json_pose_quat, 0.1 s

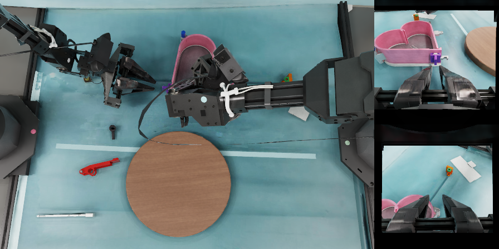R 133 -111 98, 49 -71 -50, -83 -56 -2, 27. L 135 101 49, -15 -96 -25, -99 16 0, 14. Camera -184 37 815, 27 -3 -96, 2 -100 4
{"right": {"position": [0.133, -0.111, 0.098], "rotation": [0.228, 0.762, -0.412, 0.445], "gripper": 0.027}, "left": {"position": [0.135, 0.101, 0.049], "rotation": [0.464, 0.513, -0.602, 0.399], "gripper": 0.014}}

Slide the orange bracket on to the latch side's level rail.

{"right": {"position": [0.133, -0.111, 0.090], "rotation": [0.237, 0.759, -0.412, 0.445], "gripper": 0.026}, "left": {"gripper": 0.013}}
